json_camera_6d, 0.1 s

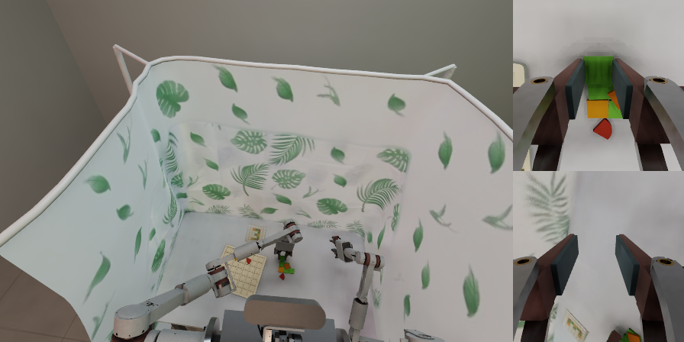R 377 366 1294, -3 13 99, 13 98 -13, 36. L 131 439 1341, -2 69 73, 99 10 -7, 25. Camera 1300, 1 -69 -72
{"right": {"position": [0.377, 0.366, 1.294], "rotation": [0.991, -0.127, 0.048, 0.132, 0.983, -0.127], "gripper": 0.036}, "left": {"position": [0.131, 0.439, 1.341], "rotation": [0.117, -0.720, 0.684, 0.993, 0.099, -0.066], "gripper": 0.025}}

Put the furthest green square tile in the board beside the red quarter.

{"right": {"position": [0.377, 0.366, 1.294], "rotation": [0.991, -0.128, 0.048, 0.133, 0.983, -0.127], "gripper": 0.038}, "left": {"position": [0.127, 0.425, 1.329], "rotation": [0.112, -0.720, 0.685, 0.994, 0.091, -0.067], "gripper": 0.018}}
